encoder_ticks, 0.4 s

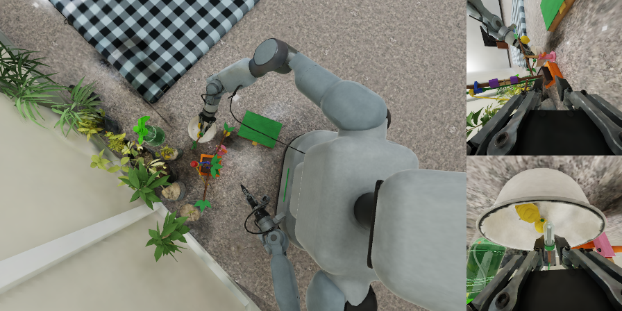R joints -15 51 -67 44 -135 -20 39, 492 -218 58, 22 66 -72, -95 30 -1, 20. L joints 62 -31 48 -109 55 22 -12, 236 42 177, 58 -64 -50, -39 32 -86, 23. Camera 286 -44 1251, 2 -6 -100, -99 -15 -1
1872,2623,1286,2543,513,1825,2487,20,2751,1691,2599,804,2671,2295,1908,23

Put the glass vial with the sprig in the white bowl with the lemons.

1861,2644,1287,2506,517,1808,2493,0,2751,1691,2599,804,2671,2295,1908,24
